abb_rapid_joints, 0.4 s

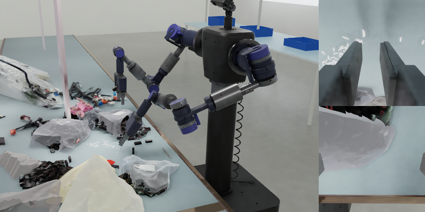R joints 119 -70 -68 -105 12 138 -5, 421 -467 123, 1 0 -100, 1 -100 0, 90. L joints 22 87 9 -78 -36 73 88, 535 -25 41, 53 -12 -84, 23 97 0, 16. Camera 941 1674 883, -32 -88 -34, -94 34 0
T_ROB_R: MoveAbsJ [118.8,-69.9,-67.9,-105.1,12.1,138.3,-4.7], vmax, fine, tool0;
T_ROB_R: g_MoveTo 89.7;
T_ROB_L: MoveAbsJ [21.9,87.1,8.6,-77.9,-35.6,72.9,88.2], vmax, fine, tool0;
T_ROB_L: g_MoveTo 15.9;

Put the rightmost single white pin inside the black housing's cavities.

T_ROB_L: MoveAbsJ [21.9,87.7,8.8,-76.4,-36.0,72.1,88.7], vmax, fine, tool0;
T_ROB_L: g_MoveTo 14.3;
